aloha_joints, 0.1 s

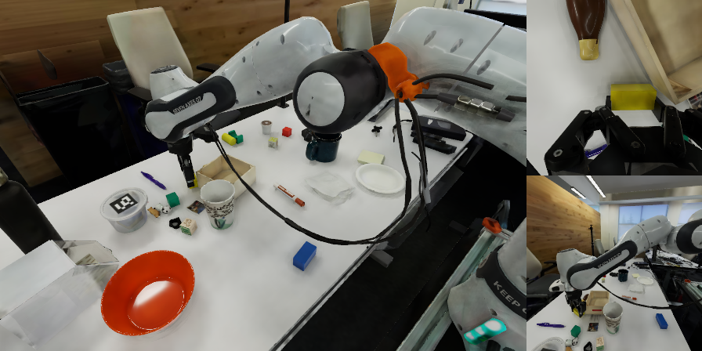R joints 9 76 10 -44 -11 120 -56, 763 193 19, 0 0 -100, -96 27 0, 60. Camera 86 433 572, 61 -49 -63, -64 -77 -1
[0.163, 1.322, 0.180, -0.772, -0.195, 2.095, -0.978, 0.69]

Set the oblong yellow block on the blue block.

[0.163, 1.322, 0.180, -0.772, -0.195, 2.095, -0.978, 0.24]
